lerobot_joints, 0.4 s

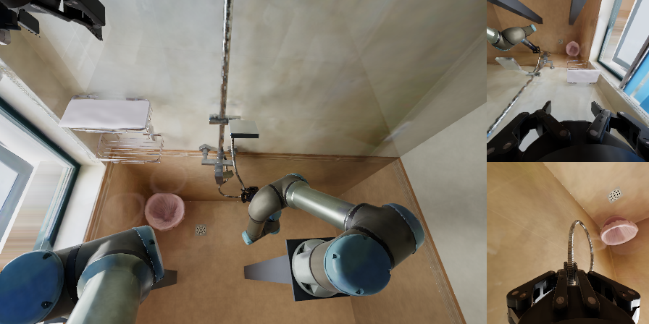R joints -65 -232 -48 61 96 -14, 469 -202 -628, 66 43 -62, -63 77 -13, 14. L joints -75 -53 -112 -77 83 13, 371 230 439, 49 1 -87, -1 100 1, 88. Camera -1 -1 700, 44 -14 -88, -6 -99 13
{"right_j1.pos": -64.8, "right_j2.pos": -232.1, "right_j3.pos": -47.6, "right_j4.pos": 61.1, "right_j5.pos": 95.8, "right_j6.pos": -13.6, "right_grip.pos": 16, "left_j1.pos": -75.0, "left_j2.pos": -53.4, "left_j3.pos": -111.6, "left_j4.pos": -76.8, "left_j5.pos": 82.7, "left_j6.pos": 13.4, "left_grip.pos": 100}

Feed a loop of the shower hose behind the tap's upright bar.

{"right_j1.pos": -66.2, "right_j2.pos": -231.4, "right_j3.pos": -49.1, "right_j4.pos": 62.2, "right_j5.pos": 93.2, "right_j6.pos": -12.0, "right_grip.pos": 0, "left_j1.pos": -75.0, "left_j2.pos": -53.4, "left_j3.pos": -111.6, "left_j4.pos": -76.8, "left_j5.pos": 82.7, "left_j6.pos": 13.4, "left_grip.pos": 100}
